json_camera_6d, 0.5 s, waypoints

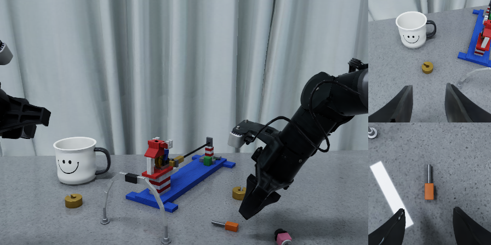R 113 137 668, -45 78 44, 43 -24 87, 45. L -244 9 572, 13 30 94, 99 6 -16, 32. Camera 369, 0 -96 -27
{"right": {"position": [0.113, 0.137, 0.668], "rotation": [-0.785, -0.576, 0.229, 0.431, -0.241, 0.870], "gripper": 0.045}, "left": {"position": [-0.244, 0.009, 0.572], "rotation": [0.102, -0.951, 0.291, 0.986, 0.059, -0.155], "gripper": 0.032}}

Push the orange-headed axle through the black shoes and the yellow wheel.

{"right": {"position": [0.113, 0.137, 0.668], "rotation": [-0.785, -0.576, 0.229, 0.431, -0.241, 0.870], "gripper": 0.044}, "left": {"position": [-0.245, 0.016, 0.585], "rotation": [0.096, -0.941, 0.325, 0.987, 0.048, -0.150], "gripper": 0.032}}
